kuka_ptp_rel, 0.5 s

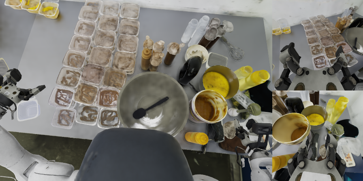R joints -68 59 12 -134 6 -12 -43, 284 -490 220, 90 4 -44, 7 -100 5, 58. L joints 92 -55 -152 -121 0 -30 -81, 354 444 343, 88 -38 -30, -39 -92 1, 121. Camera 192 -2 907, 26 3 -97, 11 -99 0

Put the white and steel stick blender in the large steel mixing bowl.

R: PTP_REL {A1 3.63, A2 -20.39, A3 -4.01, A4 6.24, A5 14.76, A6 19.69, A7 -2.22}
R: GRIP(58.8)
